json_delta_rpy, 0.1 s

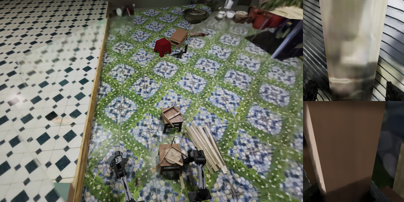R 328 -230 106, -11 78 -62, -14 -63 -77, 35. L 450 443 25, -4 -1 -100, 29 -96 0, 71. Camera -8 147 1897, 59 -9 -81, -14 -99 0

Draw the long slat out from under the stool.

{"right": {"rotation": {"roll": 0.0, "pitch": -0.4, "yaw": 0.1}, "grip": 0.00}, "left": {"position": {"x": -2.6, "y": -4.9, "z": 14.9}, "rotation": {"roll": -0.3, "pitch": -0.4, "yaw": -0.9}, "grip": 0.76}}
